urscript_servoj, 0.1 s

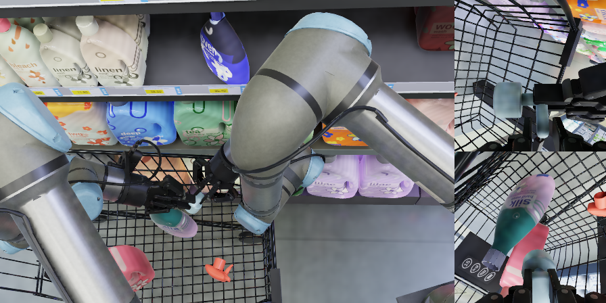R joints -52 -161 -106 19 126 99, 456 71 -393, -12 63 -77, -83 -49 -27, 18. L joints -76 -150 -112 -47 48 30, 443 102 -370, -27 -77 -58, 13 -62 77, 23. Camera 4 -7 860, 40 -1 -92, -27 -96 -10
servoj([-0.9126, -2.8069, -1.8485, 0.3254, 2.2044, 1.7215]) # right
rq_move(203) # right
servoj([-1.3186, -2.6180, -1.9515, -0.8223, 0.8439, 0.5259]) # left
rq_move(188) # left

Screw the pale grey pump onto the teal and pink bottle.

servoj([-0.9147, -2.7984, -1.8537, 0.3175, 2.2041, 1.7147]) # right
rq_move(254) # right
servoj([-1.2799, -2.5762, -1.9437, -0.8964, 0.8673, 0.5588]) # left
